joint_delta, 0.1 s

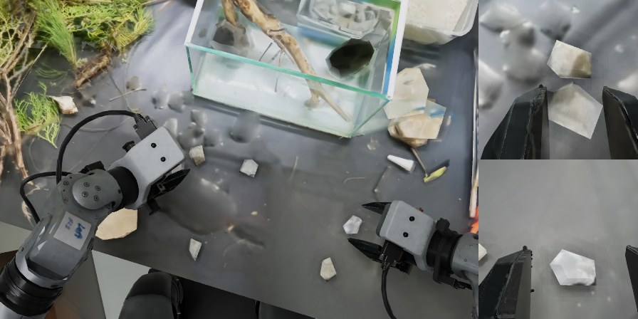R joints 16 -50 -9 -13 13 9 64, 181 -200 48, 30 64 -71, 91 -42 0, 45. L joints -22 36 -21 -30 -11 66 -33, 267 54 41, 40 -58 -71, -82 -58 1, 25. Camera 149 7 713, 18 -6 -98, 0 -100 6

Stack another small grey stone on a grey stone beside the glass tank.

R500500500500500501500501 L492493496507502503503475
